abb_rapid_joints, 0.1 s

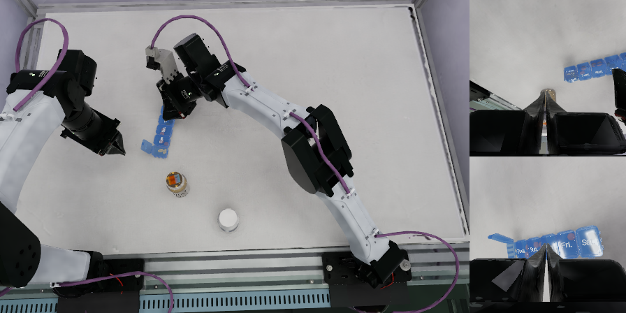R joints 40 146 122 -25 -39 0, 382 163 39, -2 82 -58, 82 -31 -48, 0. L joints -5 94 73 -69 0 -63, 270 253 101, 0 1 -100, 85 -52 -1, 0. Camera 30 1 795, 30 -1 -95, -3 -100 0
T_ROB_R: MoveAbsJ [40.4,145.7,122.3,-24.9,-39.4,0.4], vmax, fine, tool0;
T_ROB_R: g_MoveTo 0.0;
T_ROB_L: MoveAbsJ [-4.8,94.1,73.1,-68.9,0.1,-62.9], vmax, fine, tool0;
T_ROB_L: g_MoveTo 0.0;

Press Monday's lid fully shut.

T_ROB_R: MoveAbsJ [40.4,145.6,121.4,-25.9,-38.7,-0.3], vmax, fine, tool0;
T_ROB_L: MoveAbsJ [-4.5,94.2,67.2,-53.8,1.2,-64.7], vmax, fine, tool0;
